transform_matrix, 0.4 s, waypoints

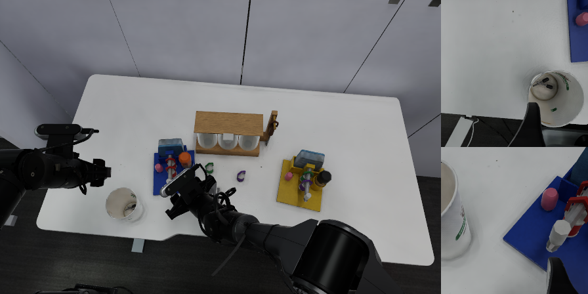R 288 152 141, 49 56 -66, 74 -67 -3, 38. L 258 329 290, 31 2 -95, 10 -99 1, 56. Camera 83 24 858, 42 4 -91, 9 -100 0
right matrix: 0.462 0.738 0.492 0.288 0.476 -0.674 0.565 0.152 0.749 -0.027 -0.662 0.141; gripper: 0.038
left matrix: 0.945 0.101 0.312 0.258 0.098 -0.995 0.023 0.329 0.313 0.009 -0.950 0.290; gripper: 0.056

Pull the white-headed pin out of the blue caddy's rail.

right matrix: 0.430 0.752 0.499 0.293 0.478 -0.659 0.581 0.169 0.766 -0.011 -0.643 0.139; gripper: 0.037
left matrix: 0.945 0.100 0.312 0.258 0.098 -0.995 0.023 0.329 0.313 0.009 -0.950 0.290
